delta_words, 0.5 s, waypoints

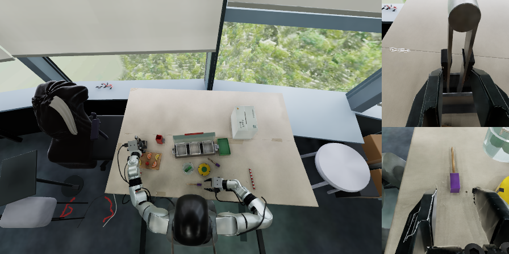R 77 1011 110, -88 47 3, 4 2 100, 37. L -331 971 358, -8 44 90, 100 0 9, 25. Camera 1050, -1 90 43, 100 1 0

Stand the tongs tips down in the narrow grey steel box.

R right 0 close 1 L right 1 down 2 near 1 tipaway 0 open 27
